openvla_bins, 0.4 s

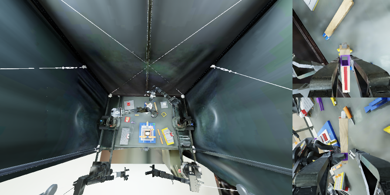R 54 67 1179, -47 86 22, 35 -5 94, 38. L 57 132 1176, 34 -4 94, -49 85 22, 15. Camera 1234, 1 -43 -90

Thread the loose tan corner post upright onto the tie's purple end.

124 132 130 129 128 129 155 128 127 128 128 128 128 0
